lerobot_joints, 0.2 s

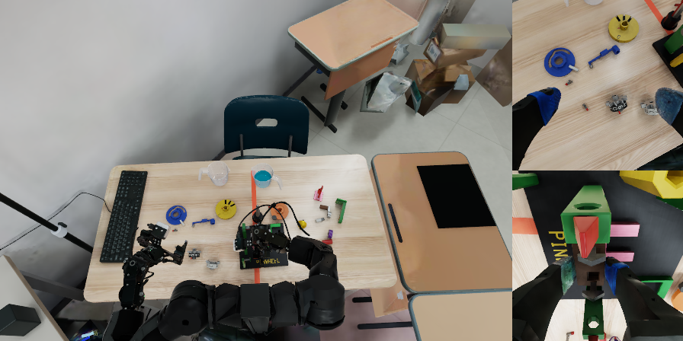R joints 41 12 -78 69 31 31 -68, 243 -18 46, 1 1 -100, 100 5 1, 27. L joints 42 -53 -32 108 -55 -29 33, 254 279 212, 67 -31 -68, -43 -90 -1, 92. Camera -87 -10 1242, 50 0 -87, -3 -100 -2
{"right_j1.pos": 40.9, "right_j2.pos": 11.7, "right_j3.pos": -78.1, "right_j4.pos": 68.7, "right_j5.pos": 31.2, "right_j6.pos": 31.1, "right_j7.pos": -68.3, "right_grip.pos": 29, "left_j1.pos": 42.0, "left_j2.pos": -53.4, "left_j3.pos": -31.9, "left_j4.pos": 107.8, "left_j5.pos": -54.8, "left_j6.pos": -28.7, "left_j7.pos": 33.4, "left_grip.pos": 100}

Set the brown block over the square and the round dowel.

{"right_j1.pos": 38.9, "right_j2.pos": 10.4, "right_j3.pos": -75.9, "right_j4.pos": 66.5, "right_j5.pos": 27.5, "right_j6.pos": 33.2, "right_j7.pos": -67.6, "right_grip.pos": 14, "left_j1.pos": 42.0, "left_j2.pos": -53.4, "left_j3.pos": -31.9, "left_j4.pos": 107.8, "left_j5.pos": -54.8, "left_j6.pos": -28.7, "left_j7.pos": 33.4, "left_grip.pos": 100}
